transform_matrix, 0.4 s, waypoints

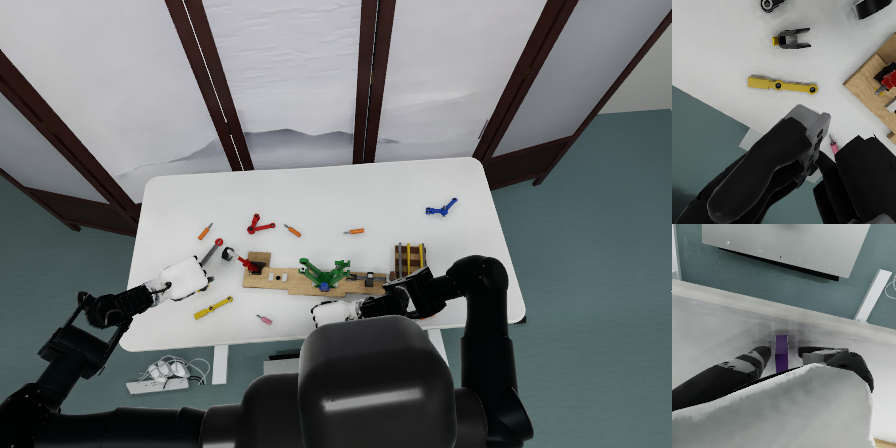R 269 18 13, 10 4 -99, -25 97 1, 22, tips -18 141 185, -14 179 189, -25 143 149, -46 148 144, -68 151 138. L 343 343 170, -8 -3 -100, 55 -84 -1, 19, tips 45 121 189, 45 181 194, 49 130 149, 69 135 140, 89 138 130. Camera -7 12 1143, 47 -3 -88, -7 -100 0
right matrix: -0.964 -0.245 0.102 0.269 -0.243 0.969 0.037 0.018 -0.108 0.011 -0.994 0.013; gripper: 0.022; thumb: -0.018 0.141 0.185; index: -0.014 0.179 0.189; middle: -0.025 0.143 0.149; ring: -0.046 0.148 0.144; little: -0.068 0.151 0.138
left matrix: 0.832 0.550 -0.075 0.343 0.549 -0.835 -0.033 0.343 -0.081 -0.014 -0.997 0.170; gripper: 0.019; thumb: 0.045 0.121 0.189; index: 0.045 0.181 0.194; middle: 0.049 0.130 0.149; ring: 0.069 0.135 0.140; little: 0.089 0.138 0.130

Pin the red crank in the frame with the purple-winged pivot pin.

right matrix: -0.964 -0.247 0.099 0.268 -0.244 0.969 0.036 0.017 -0.105 0.010 -0.994 0.006; gripper: 0.028
left matrix: 0.831 0.550 -0.075 0.343 0.550 -0.835 -0.033 0.344 -0.081 -0.014 -0.997 0.170; gripper: 0.024; thumb: 0.045 0.122 0.189; index: 0.045 0.180 0.195
